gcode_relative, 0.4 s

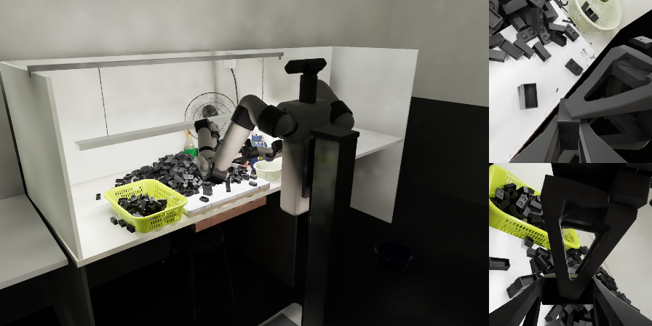R 443 -6 189, 44 89 -13, 69 -24 68, 43. L 449 5 192, 15 -70 -69, -65 -60 46, 15. Camera -848 990 753, 72 -60 -34, -64 -77 0

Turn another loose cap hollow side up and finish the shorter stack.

T1 G91 G1 X0.2 Y-0.4 Z0.4 A0.0 B0.0 C0.0 S35.8
T2 G91 G1 X0.0 Y0.0 Z0.0 A0.0 B0.0 C0.0 S11.4
